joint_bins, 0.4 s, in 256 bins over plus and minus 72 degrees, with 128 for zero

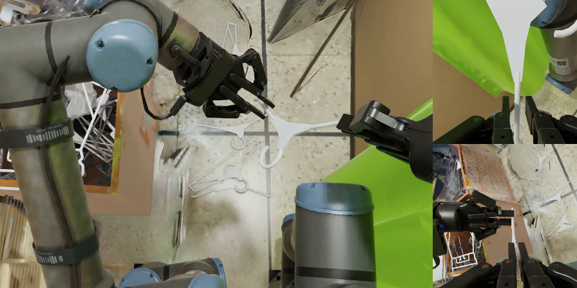R joints -1 -95 10 28 -63 -78, 255 -155 741, 46 48 -75, -22 -75 -62, 5. L joints -79 -86 -62 -154 47 -193, 338 -55 596, -25 -75 -62, -65 60 -46, 19. Camera 74 0 1211, 30 3 -95, 5 -100 -2

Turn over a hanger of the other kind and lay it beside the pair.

128 128 128 128 128 128 0 128 128 128 128 128 128 0
